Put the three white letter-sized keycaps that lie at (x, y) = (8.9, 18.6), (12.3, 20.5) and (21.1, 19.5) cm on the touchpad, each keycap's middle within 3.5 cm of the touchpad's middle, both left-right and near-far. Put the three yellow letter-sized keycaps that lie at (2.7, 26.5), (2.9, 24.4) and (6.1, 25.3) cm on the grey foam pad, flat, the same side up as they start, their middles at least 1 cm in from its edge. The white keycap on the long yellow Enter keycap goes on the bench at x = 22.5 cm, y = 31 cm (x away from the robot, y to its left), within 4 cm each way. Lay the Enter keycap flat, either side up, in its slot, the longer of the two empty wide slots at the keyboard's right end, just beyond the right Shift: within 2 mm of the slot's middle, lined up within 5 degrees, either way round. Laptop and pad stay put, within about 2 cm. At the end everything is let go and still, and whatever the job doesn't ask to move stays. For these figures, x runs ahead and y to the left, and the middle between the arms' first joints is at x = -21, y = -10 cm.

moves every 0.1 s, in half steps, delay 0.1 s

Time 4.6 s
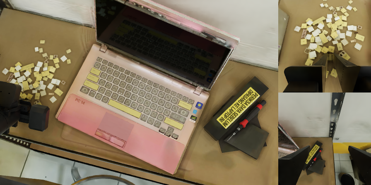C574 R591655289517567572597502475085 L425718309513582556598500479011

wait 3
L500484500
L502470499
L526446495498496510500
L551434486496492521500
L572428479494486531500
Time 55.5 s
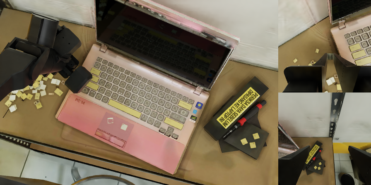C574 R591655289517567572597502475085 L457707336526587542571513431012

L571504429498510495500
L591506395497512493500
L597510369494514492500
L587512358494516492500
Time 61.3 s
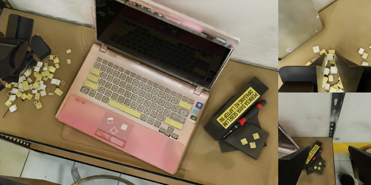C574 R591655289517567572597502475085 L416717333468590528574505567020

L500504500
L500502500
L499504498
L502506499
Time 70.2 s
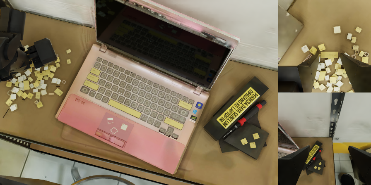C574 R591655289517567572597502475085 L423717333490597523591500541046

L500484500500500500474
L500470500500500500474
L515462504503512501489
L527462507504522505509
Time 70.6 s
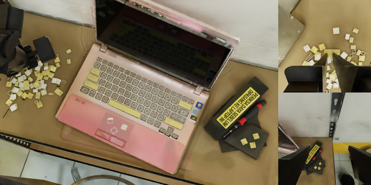C574 R591655289517567572597502475085 L423714333490597523592500540017

L541462512505534506500
L547462512503538507500
L549462511503540507500
L549462511503540507500
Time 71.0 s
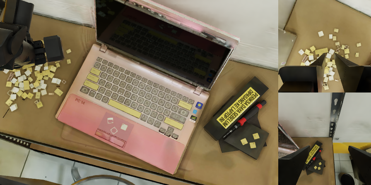C574 R591655289517567572597502475085 L431707336492596528598503517019

L529476507502524505500
L510492502501508502500
hold
hold
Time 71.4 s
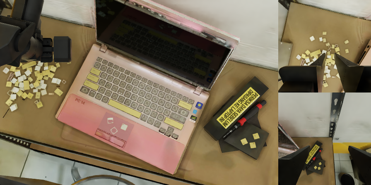C574 R591655289517567572597502475085 L436703337494595530600505503019

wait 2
L500504500497506499500
L496508500496514500500
L493512499494522501500
L493514499493528499500
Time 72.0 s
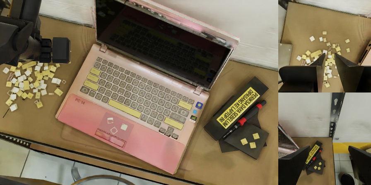C574 R591655289517567572597502475085 L435704337496596529600505497019

L492516497493532499500
L490518498493536499500
L490518498494540496500
L488518499496544495500
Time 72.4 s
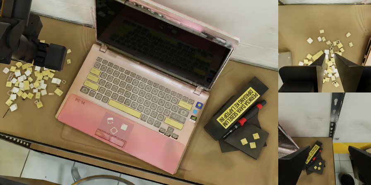C574 R591655289517567572597502475085 L433707336504597524597502474019

L488520497495546494500
L488520497498546495500
L488516499501546493500
L488516499503546492500
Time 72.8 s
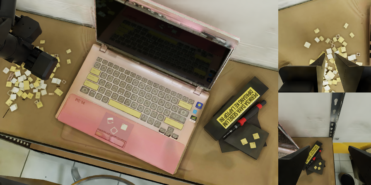C574 R591655289517567572597502475085 L431711336516597518584496446019

L490514498504544489500
L490512498506542489500
L490510498508540490500
L492510497509536491500
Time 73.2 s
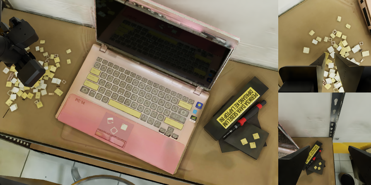C574 R591655289517567572597502475085 L428713336529594515564493423019

L493506499509532491500
L493504499507528492500
L494504501508522494500
L495502502507514497500
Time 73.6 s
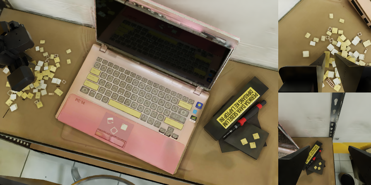C574 R591655289517567572597502475085 L427715335538591514546494411019

L498502501503508497500
hold
hold
hold
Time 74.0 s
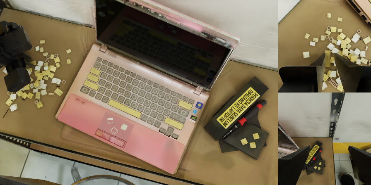C574 R591655289517567572597502475085 L426715335541590513541495409019

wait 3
L503500501
L504502505
L505502506501502502500
L506502508
L508502507
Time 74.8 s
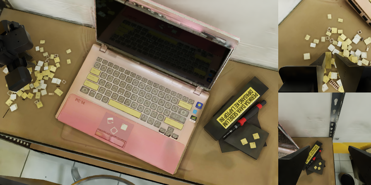C574 R591655289517567572597502475085 L427715336540591513540495409019

L507504506
L502504505
L501506502
L501508502
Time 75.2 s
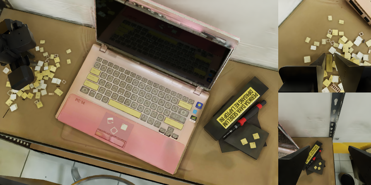C574 R591655289517567572597502475085 L429716337540591513540496408019

L500506500
L500506500
L499508498
L501508497
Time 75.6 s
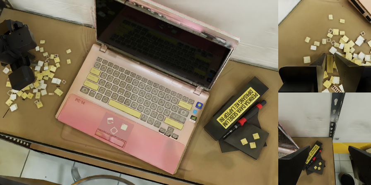C574 R591655289517567572597502475085 L429717337540591513540496408019

L499506498
L500504500
L500506500
L499506498
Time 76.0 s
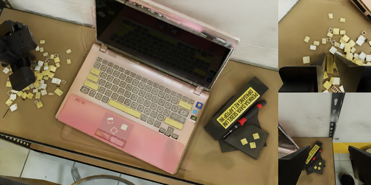C574 R591655289517567572597502475085 L429718337540591514540496408019

L500500500
L500500500
hold
hold
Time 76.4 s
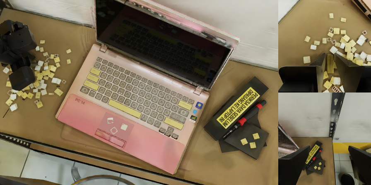C574 R591655289517567572597502475085 L428718337540591513540496408020

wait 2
L497498499504502498500
L494500496
L493500494503504501500
L494500496
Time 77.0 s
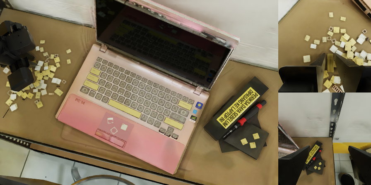C574 R591655289517567572597502475085 L427718337541590514539497408020

hold
hold
L500502500
L500504500
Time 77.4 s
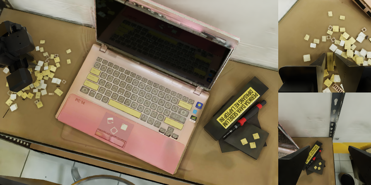C574 R591655289517567572597502475085 L427718337541590514538497407020

L499504498
L500506500
L500500500
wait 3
L500502500500500500490
L500500500500500500490
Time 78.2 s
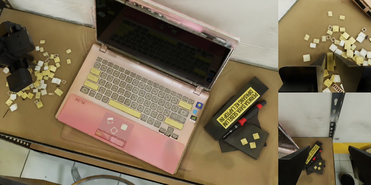C574 R591655289517567572597502475085 L427718337541590514538498408016

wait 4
L500502500
hold
hold
L500484500
L500470500
L519448483507498510500
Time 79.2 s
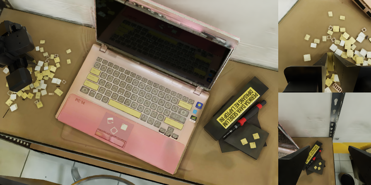C574 R591655289517567572597502475085 L427717337541590514538497408012

L539434465512496521500
L559426447514494531500
L564428438514492535500
L569428434516492536500
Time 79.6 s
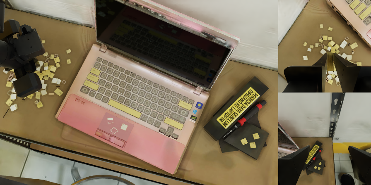C574 R591655289517567572597502475085 L435704330525594521539511409012

L567428435516492536500
L567426435516492536500
L567426435516492536500
L539456460512496523500
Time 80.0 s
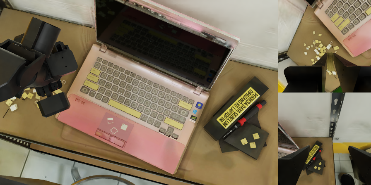C574 R591655289517567572597502475085 L451687315494594534537533413012

L512484488505498506500
hold
hold
hold
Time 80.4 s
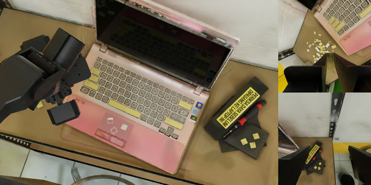C574 R591655289517567572597502475085 L452685314491593536536536414012

hold
L512502501497504499500
L548508505495516494500
L595518508488532488500
L640530503483546481500
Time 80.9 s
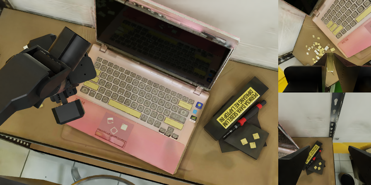C574 R591655289517567572597502475085 L462687315498595532529532410012

L672540493479554477500
L693548475475560474500
L698552457475564474500
L689556442477562473500
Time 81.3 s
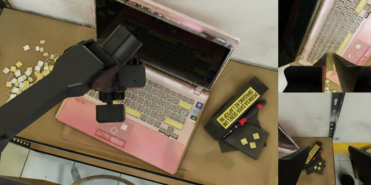C574 R591655289517567572597502475085 L498697311524596512494513401012

L670554430478558475500
L640548431481550478500
L602538439486538482500
L561524460491524489500
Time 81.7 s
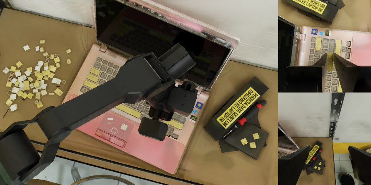C574 R591655289517567572597502475085 L525707298538592489464504407012

L524508485496510495500
L504502500
hold
hold
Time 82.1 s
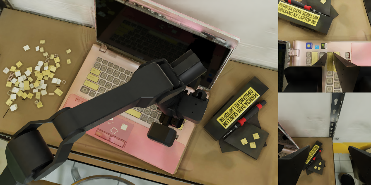C574 R591655289517567572597502475085 L530709295540590484458502409012

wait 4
L500504500
L500508500
L500510500
L500510500
L499510498
L497510499
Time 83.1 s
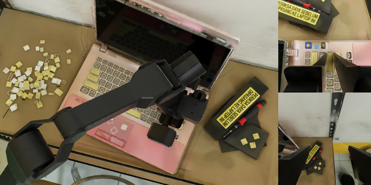C574 R591655289517567572597502475085 L530711295540590484458503409012

L498510501
L500508500
L500506500
L499508498
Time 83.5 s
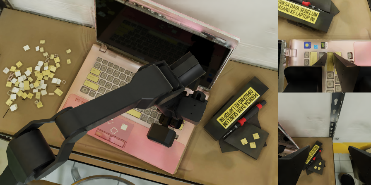C574 R591655289517567572597502475085 L530712295540590484458503409012

L499508498
L500500500
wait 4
L501500502
L500500500500500500509
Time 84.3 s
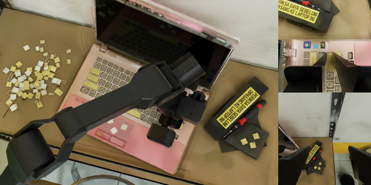C574 R591655289517567572597502475085 L530712295540590484458503409012

L500500500500500500509
L500500500500500500506
hold
L500484500
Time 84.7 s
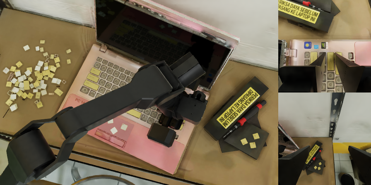C574 R591655289517567572597502475085 L530712295541590484458503409020

L500470500
L483436492500500500540
L467408484502500499540
L452396476501500497540
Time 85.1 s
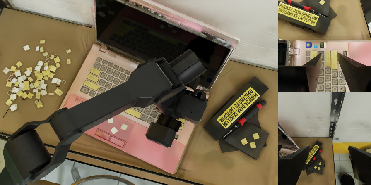C574 R591655289517567572597502475085 L528704294540590484458502409046

L445396474501500497529
L466438482500500500516
L489478494
hold
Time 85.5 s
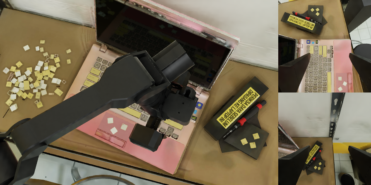C574 R591655289517567572597502475085 L521688290541590484458503409087

hold
hold
hold
hold
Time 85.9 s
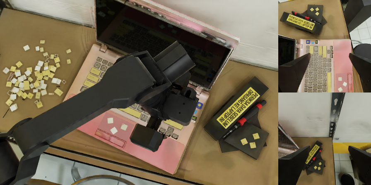C574 R591655289517567572597502475085 L521688290540590484458502409086

hold
hold
hold
hold
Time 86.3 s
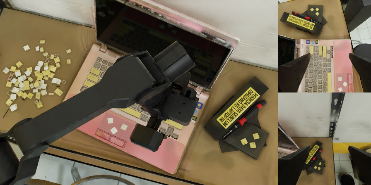C574 R591655289517567572597502475085 L521688290540590484458503409086

hold
hold
hold
hold
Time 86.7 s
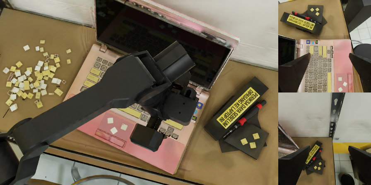C574 R591655289517567572597502475085 L521688290541590484458503409086

done
